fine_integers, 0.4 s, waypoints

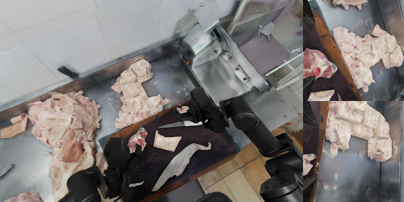R 448 -234 135, 65 13 -75, 14 -99 -5, 95. L 399 81 135, 57 -32 -76, -47 -88 2, 95. Camera 227 33 964, 34 -16 -93, -43 -90 0
44839,-23403,13523,-28500,-1770,-10659,9460,39924,8118,13544,27044,-6628,10025,9460

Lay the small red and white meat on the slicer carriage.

44844,-23394,13536,-28476,-1754,-10678,9460,41293,18174,20782,25694,-7346,11418,9457
